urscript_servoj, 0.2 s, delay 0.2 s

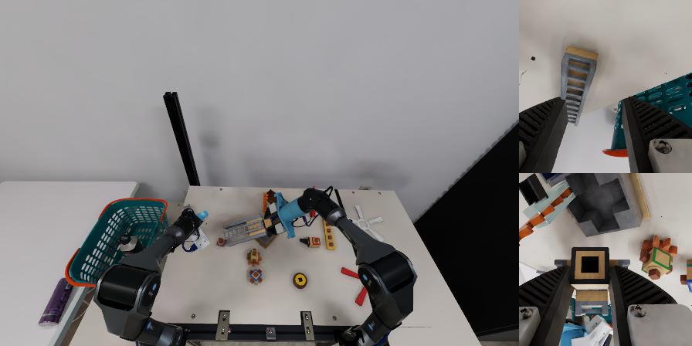R joints 22 100 -81 30 56 79, 347 -19 140, 16 53 -83, -89 -28 -35, 31. L joints -11 92 -53 34 40 101, 364 308 62, 41 29 -86, -70 71 -10, 47. Camera -87 36 853, 70 -2 -71, 1 -100 3
servoj([0.3912, 1.7476, -1.4220, 0.5274, 0.9807, 1.3729]) # right
rq_move(171) # right
servoj([-0.1979, 1.5990, -0.9332, 0.5928, 0.6947, 1.7577]) # left
rq_move(128) # left

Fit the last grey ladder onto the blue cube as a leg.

rq_move(255) # right
servoj([-0.2400, 1.5892, -0.9135, 0.5908, 0.6755, 1.9090]) # left
